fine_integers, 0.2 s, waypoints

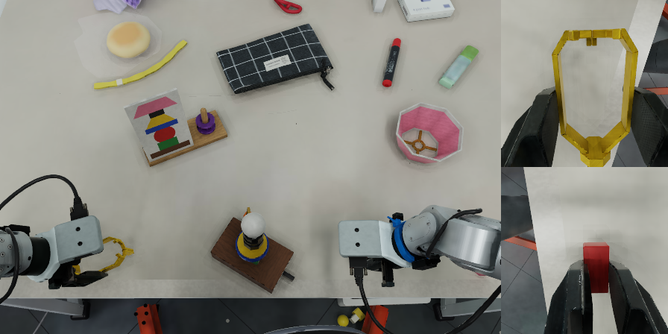R 193 -171 41, 7 28 -96, 98 -20 1, 18. L 250 242 58, 10 -47 -88, -99 -16 -2, 46. Camera 76 32 671, 43 -7 -90, -15 -99 0
19262,-17099,4068,-22865,-18601,-3379,1775,25040,24228,5762,21151,-18126,5578,4581

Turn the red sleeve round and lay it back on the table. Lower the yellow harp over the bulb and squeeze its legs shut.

20343,-17372,3557,-19780,-21735,-3089,0,26318,24776,5138,23855,-14941,6261,22
